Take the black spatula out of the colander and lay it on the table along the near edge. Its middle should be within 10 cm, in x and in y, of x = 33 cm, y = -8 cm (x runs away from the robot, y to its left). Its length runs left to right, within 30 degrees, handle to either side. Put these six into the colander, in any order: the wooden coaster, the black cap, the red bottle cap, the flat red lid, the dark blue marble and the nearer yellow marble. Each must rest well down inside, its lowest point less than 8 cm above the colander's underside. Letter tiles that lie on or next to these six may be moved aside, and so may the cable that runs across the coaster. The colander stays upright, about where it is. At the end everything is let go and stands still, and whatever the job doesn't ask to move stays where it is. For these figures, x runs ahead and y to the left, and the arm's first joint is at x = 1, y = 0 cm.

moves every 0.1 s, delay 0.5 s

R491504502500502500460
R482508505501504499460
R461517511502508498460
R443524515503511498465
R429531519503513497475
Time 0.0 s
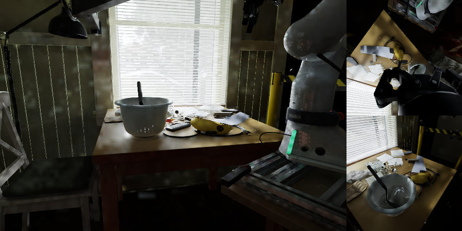C513 R574465504476596487450476417088e624407399

R423535521503515496485
R421536522503516496495
R421536523503517497500
R421536524503517497500
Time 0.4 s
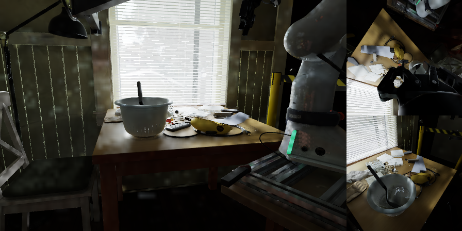C513 R566468506476597490445478419056e622406401

R421535525503517497500
R421534526503517497500
R419532527503517497500
R418531529504517497500
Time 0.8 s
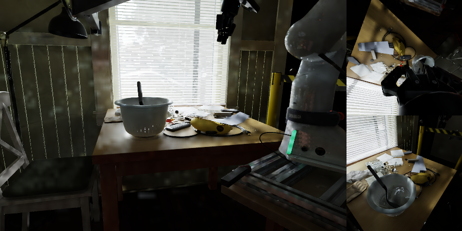C513 R543478512480598497433484427041e614403408

R418532531504517496500
R418533532504516495500
R417533533504516495500
R421531533504515496500
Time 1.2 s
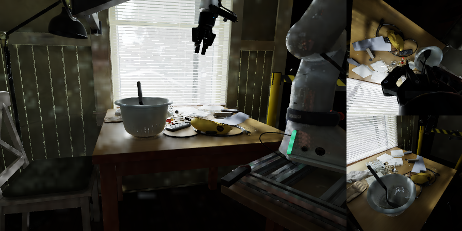C513 R521489517483598504421489439041e601401419

R424529532504515496500
R435525529504513497500
R443520527504511497500
R456514522503508498500
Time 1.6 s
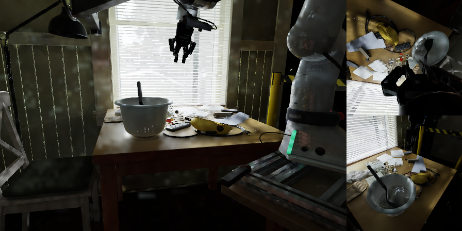C513 R498499523488599510412494452041e586403432

R467509518503507498500
R480503514502505498500
R489499510502503498500
R495496508
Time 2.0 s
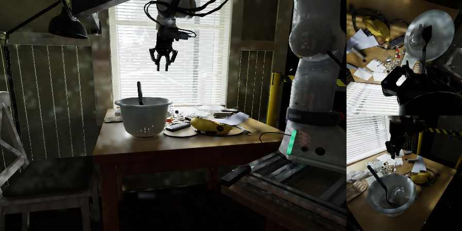C513 R480508529492599514407498464041e572409443

R498496506
R499496505
R499497504
R499498504
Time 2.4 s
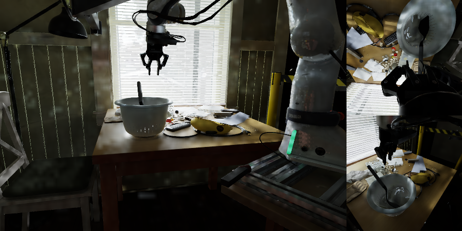C513 R472512532493599516405498468041e566414448

R499499503
R499501502
hold
hold
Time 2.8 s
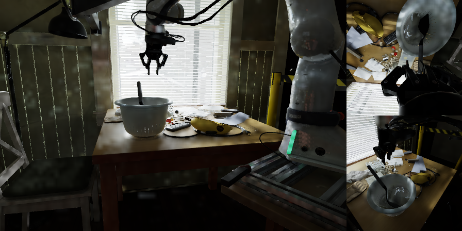C513 R472511533494598516405499469041e565414448

hold
hold
hold
hold
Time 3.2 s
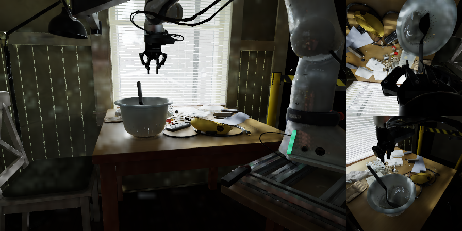C513 R471511534495598517405501469041e564415449

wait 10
R492505500505504496500
R483511501511508491500
R470519501517513485500
R459526502521516482500
R452531506524517481500
R450533510525518481500
R455534516524517482500
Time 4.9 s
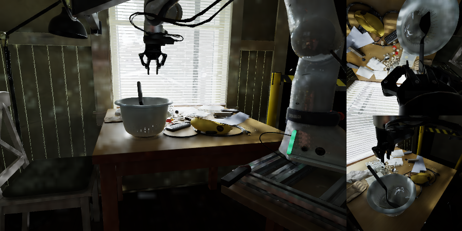C513 R471511534499598521404505473041e561417448

R459534520523516483500
R473535526516511488500
R483534530510506494500
R492528530505503499500
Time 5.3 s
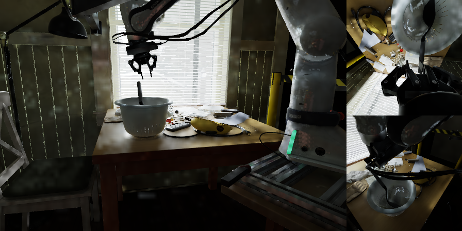C513 R462517532524589540405529492041e547427447

R502522527
R502514519
R499510512
R496508507
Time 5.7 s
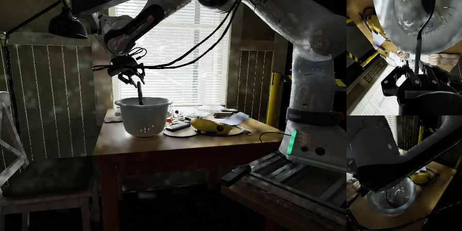C513 R455527535542575551411543510041e531446447

R495508505
R495509504
R495509504
R496509504
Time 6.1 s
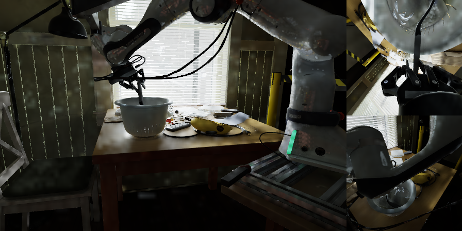C513 R457530540545573551411544514041e529453449

R496508504
R498505503
R498502501
R498500499
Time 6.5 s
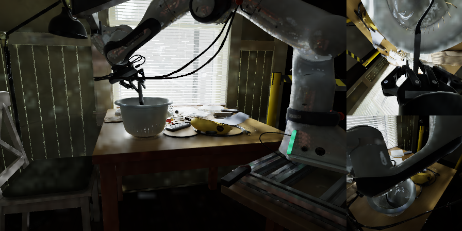C513 R456531541544573552411544514041e529453449

R499499497
R500499497
R501500498
R502500499
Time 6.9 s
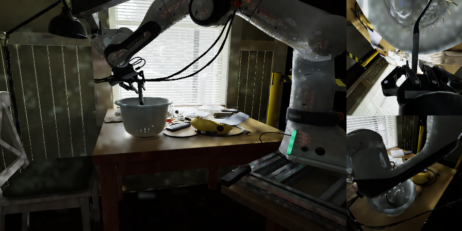C513 R456533542543574552411543514041e528455450

R502499499
R502499499
R502499499
R501499498
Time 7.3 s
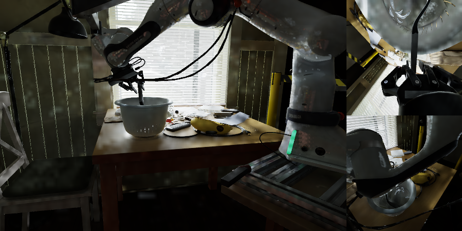C513 R455533542543574552410543513041e528455450

R501499498
R501499498
R501499498
R501499498
R501499498
R502499498
R502499499499500500460
R502499499499500500460
R502499499500500500462
R502500499500500499473
R502500499500500499481
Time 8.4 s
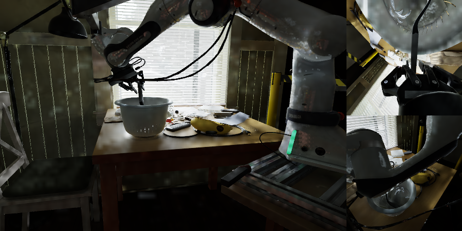C513 R455533542543574552411543512041e528455450

R502500499500500499481
R502500499500500499481
R502500499
hold
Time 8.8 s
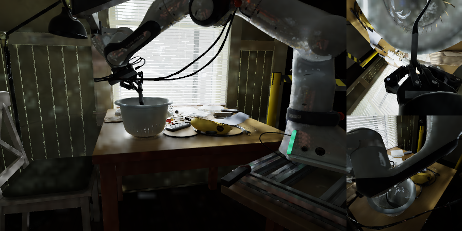C513 R455532542542575551410543512019e529455450

hold
R501487501
R501473502
R500448505
R499427508
R502415506494493502490
R506414503488486503490
R520435493481480503490
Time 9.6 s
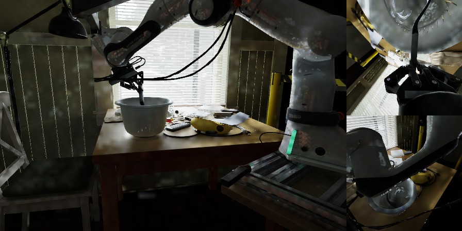C513 R456531542543574551411544512019e529453450

R534456483477476503490
R548490470474473504490
R558515461474471504490
R567532453474470504490
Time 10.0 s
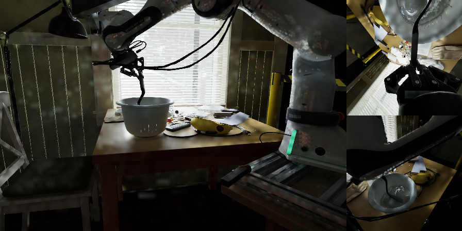C513 R456509543541577550411544505019e534445449

R575543447473470503490
R580550444473470503490
R578547446473470504490
R573538451475471505490
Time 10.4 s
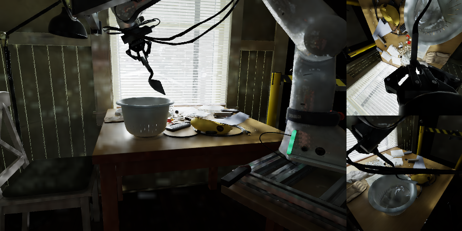C513 R465498538527589538412539472019e548427447

R568531455476471506490
R564528458476472507490
R561528460476472507490
R560528462477473507490
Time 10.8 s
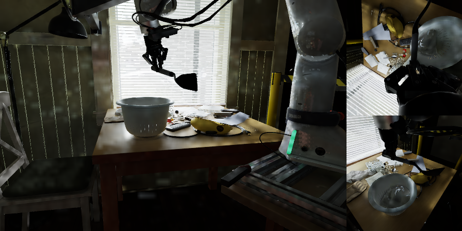C513 R486511522518597515426523436019e566412443

R561528464477473507490
R560530465476473506490
R559532467475473505490
R552540473475473505490
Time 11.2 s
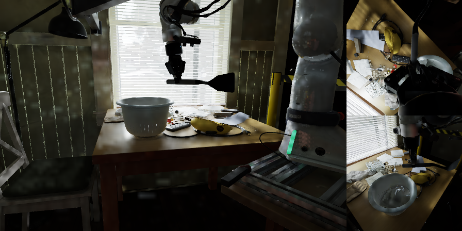C513 R507522506514599490450498414019e578406438

R545548478475474504490
R536559485476474504490
R530567491476475503490
R519570499482482502490
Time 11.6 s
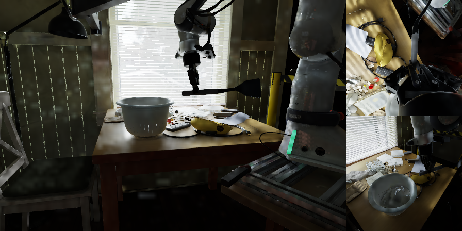C513 R527532491516593467478471407019e582405438

R510569505488489501490
R499563514495495501490
R492557519
R489547521
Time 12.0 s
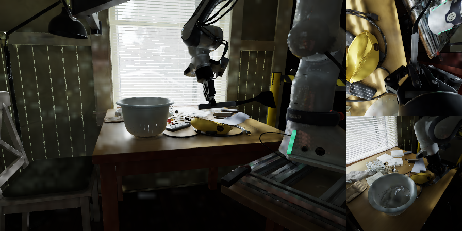C513 R542546480524583450507447415019e578408444

R488541521
R489529520502502501490
R489520520502502501490
R489513520503503501490
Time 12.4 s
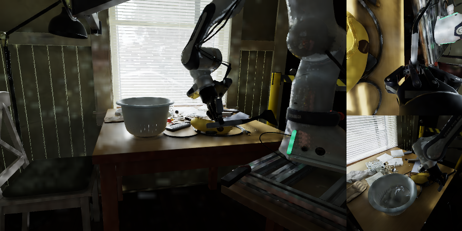C513 R547564476530577443516437424019e569416455

R489510519503503501490
R490509518503503501490
R491509518503503501490
R493508515503502501490
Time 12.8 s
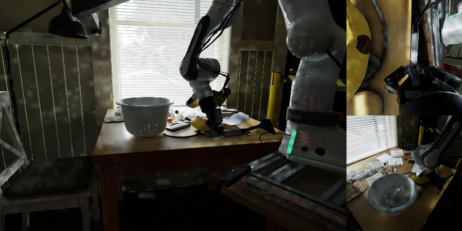C513 R547571477531576442517436425019e564421459

R495507510
R497504504
R499502501
hold
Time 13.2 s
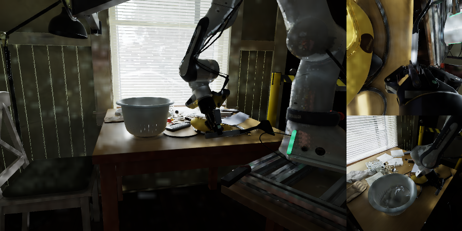C513 R545572479530577443517437424019e564422461

hold
R500498499
R501498499
R501498499
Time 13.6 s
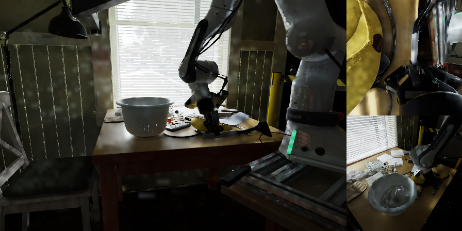C513 R544574482529578444516438423019e563423462

R501498500
R501498500
R501498500
R501498500
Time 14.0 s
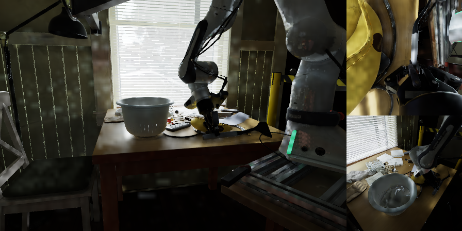C513 R544574482529578444516438423019e563424462

R501498499
R501498500
R501498499
R501498499
R501499499
R502499499
R502499498
R502500498
R502500499
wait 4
R500500501500500500518
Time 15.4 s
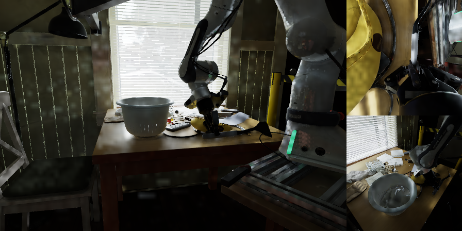C513 R544574482528578444516439423019e563423462

R500499501500500500518
R500499501500500500518
R500499500500500500510
hold
hold
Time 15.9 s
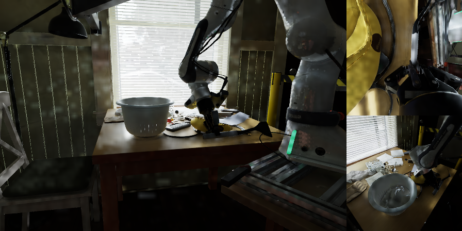C513 R544574481529578444516439423019e563423462

hold
R498491506
R494482512
R491470519
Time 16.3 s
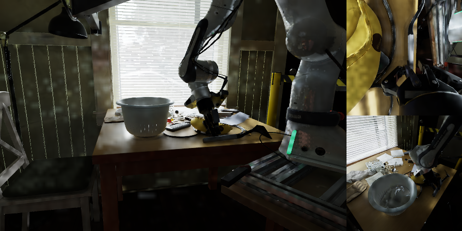C513 R544574482528578444516439423037e563423462

R490461524500501499500
R494449531503507498500
R498440535506513497500
R505435545509519497505
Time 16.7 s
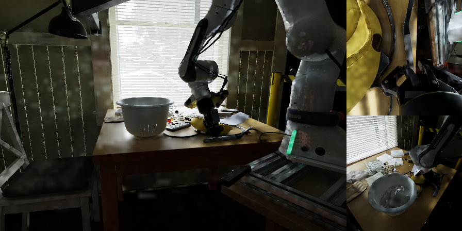C513 R544573482528578444516439422037e564422461

R510433552511523497505
R514449565512524497505
R517466574512525497500
R519486581511524496500
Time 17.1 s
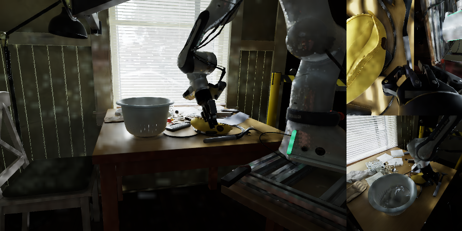C513 R542561490525580446511442419037e568418458

R518500585510524496500
R516509589510524496500
R512515592511524496500
R510518594511524497500
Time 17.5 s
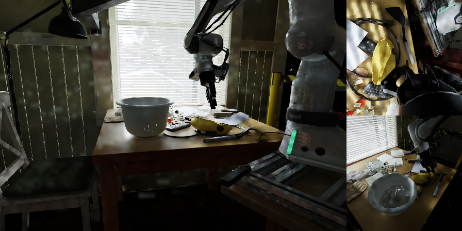C513 R545543507514587453489454412042e576413454

R509518595511524497500
R509518597511524498500
R509517598511524498500
R510518598511524498500
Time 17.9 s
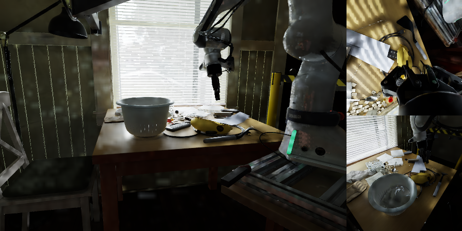C513 R554540531507592462465466413042e578415459

R511519599511524498500
R510526598512524498500
R510534597512524498500
R508546590512523498500
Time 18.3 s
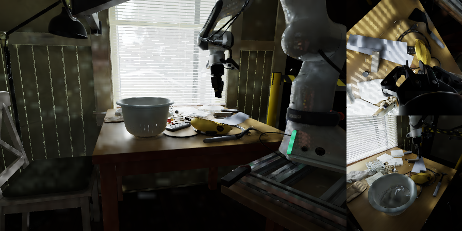C513 R559542556502596473443479420042e576422468

R506555584511522498500
R503558571510519498500
R501558561508516499500
R499551544505510500500
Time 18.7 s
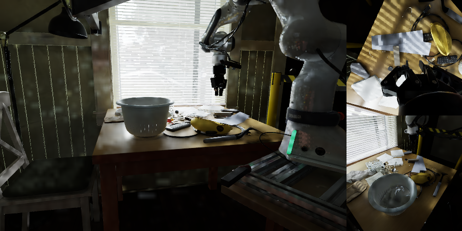C513 R565544581499599486424490435042e575434479

R498545531503505501500
R497532521502502501500
R496522515
R496514511
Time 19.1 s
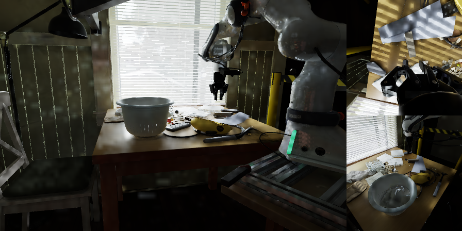C513 R569556600501600497412499453042e575449488

R496511509
R498511508
R498511507
R498507506
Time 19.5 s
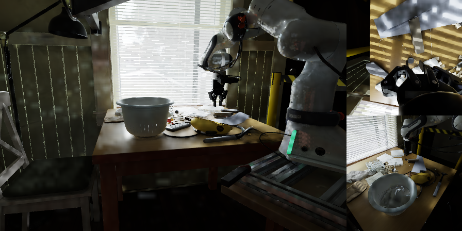C513 R569565606502600499410501456042e575458493

R498503504
R497498502
R498496500
R498496498
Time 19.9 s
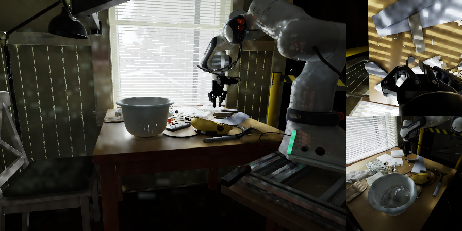C513 R569567607501600500410501457042e575461493

R499498497
R500499496
R501499496
R500499497
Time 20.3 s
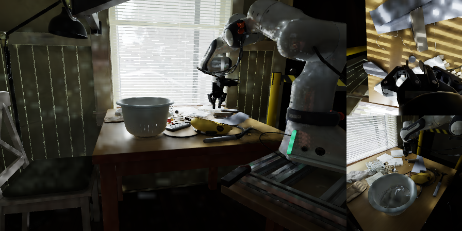C513 R568568609501600501410501457042e576464494

R500499498
R500499498
R500499498
R500498498
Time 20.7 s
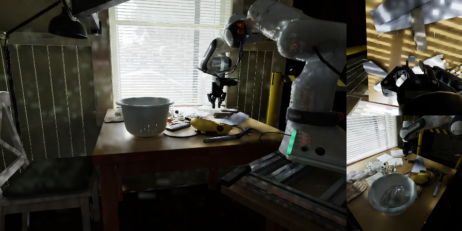C513 R568568609501600500410501457042e576464494

R500498498
R500498498
R500498498
R501499498
R501500498
R501500498
R501501498
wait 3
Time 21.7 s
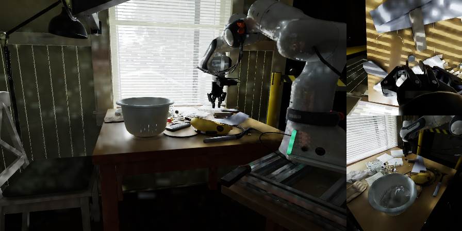C513 R568567608500600500410500456042e576464494

hold
hold
R500508501
R500515501
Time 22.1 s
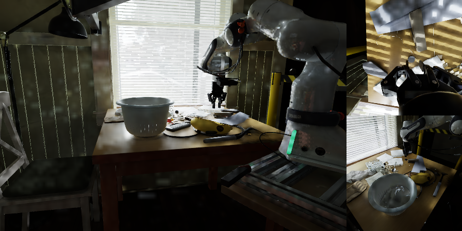C513 R568567608500600499410500456042e576463494

R500524502
R501530505
R501531508
R501530510
R501522511
R500514513503500500500
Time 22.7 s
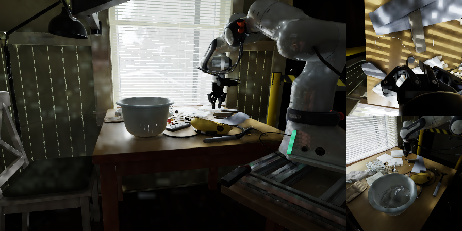C513 R568569606500600498410499457042e576464494

R499508514503500500500
R498506514503500500500
R498506514503500500500
R498507513
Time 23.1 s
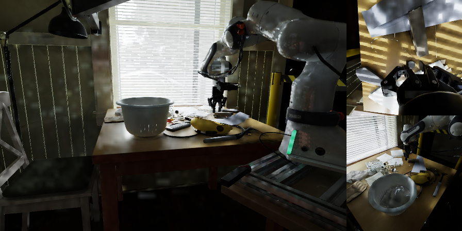C513 R569576605500600497410499457042e576466495

R499506512
R498503511
R497499509
R496496506
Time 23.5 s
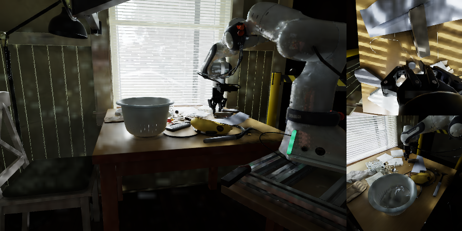C513 R569576605500600497410499457042e576468495

R497495503
R499496501
R501498499
R501500498
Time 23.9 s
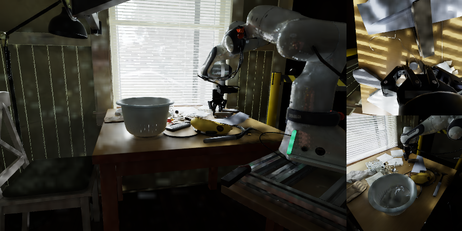C513 R569579607500600499410500456042e577470496

R502500497
R502500497
R502500497
R501500497
